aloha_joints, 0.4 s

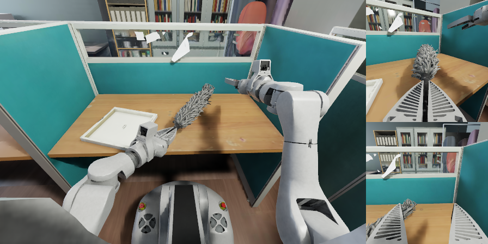R joints -74 -3 5 -131 3 -67 3, 451 -263 280, 97 0 -26, 0 -100 0, 119. L joints 113 1 4 -136 9 30 -30, 259 51 123, 83 -49 -27, -50 -86 0, 8. Base. Camera -230 25 561, 78 -2 -62, -1 -100 2
[1.974, 0.014, 0.063, -2.366, 0.157, 0.530, -0.528, 0.07, -1.284, -0.060, 0.083, -2.282, 0.050, -1.162, 0.060, 0.99, 0.000, 0.000, 0.000]

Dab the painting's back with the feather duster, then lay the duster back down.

[1.813, -0.025, 0.269, -2.168, 0.232, 0.517, -0.448, 0.00, -1.284, -0.060, 0.083, -2.282, 0.050, -1.162, 0.060, 0.99, 0.000, 0.000, 0.000]
